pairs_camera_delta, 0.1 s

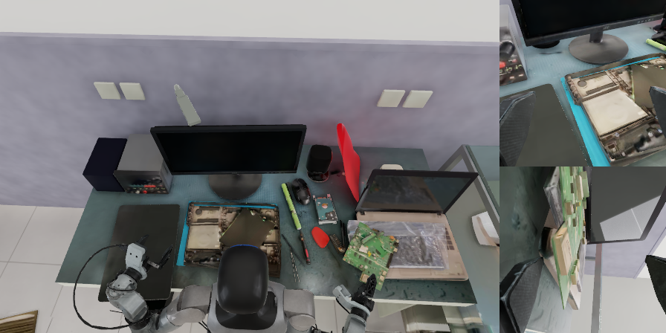R 393 379 974, 49 -66 58, 5 -64 -77, 76. L -285 237 915, 39 -59 70, 92 32 -24, 82. Camera 1087, -1 -56 -83

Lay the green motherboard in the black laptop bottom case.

R: position x=+10 y=-13 z=+14 rotation rx=-0.8 ry=-0.3 rz=+0.6 grip=-1
